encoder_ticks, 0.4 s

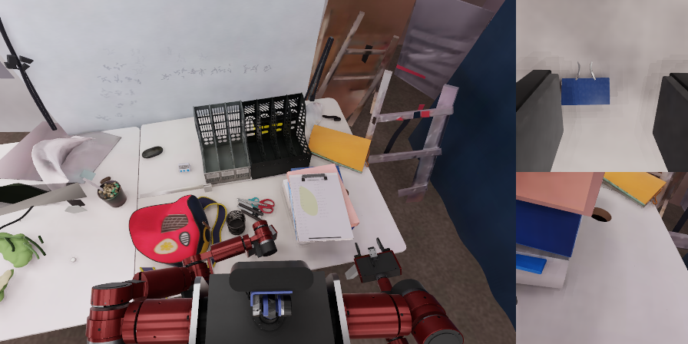R joints 52 -91 78 116 -51 -14 -153, 291 -438 161, 94 0 -35, 11 -95 30, 78. L joints -112 -127 158 -54 -8 95 74, 324 6 36, 0 0 -100, -53 85 0, 38. Camera -82 33 1311, 54 -2 -84, -3 -100 1
2641,1010,2941,3370,1470,1893,304,78,779,608,3849,1436,1958,3125,2895,38

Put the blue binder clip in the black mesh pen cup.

2641,1010,2941,3370,1470,1893,304,78,720,594,3727,1542,1886,3043,2931,39
